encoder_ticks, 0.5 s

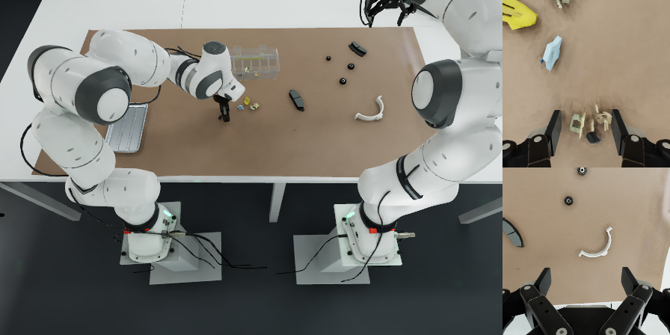R joints -1 -5 1 -99 -3 91 4, 520 -410 337, -6 -6 -100, -3 -100 6, 87. L joints -6 4 -32 -138 5 143 42, 410 130 14, 1 0 -100, -99 -15 -1, 54. Camera -302 3 987, 43 2 -90, 1 -100 -2
2038,1989,2057,924,2014,3079,2090,87,1981,2099,1685,476,2111,3678,2528,54

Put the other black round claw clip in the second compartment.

2038,1989,2057,924,2014,3079,2090,88,1981,2099,1686,477,2111,3678,2528,0
